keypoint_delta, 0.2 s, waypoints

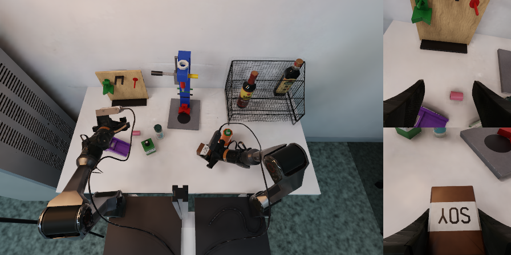R 81 916 343, -62 69 38, 48 -5 87, 50. L -306 775 427, -2 66 75, 99 -8 9, 60. Camera 965, 2 89 46, 100 -2 0

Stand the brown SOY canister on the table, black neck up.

R499493502510501515496500490 L526518521509494498518497508
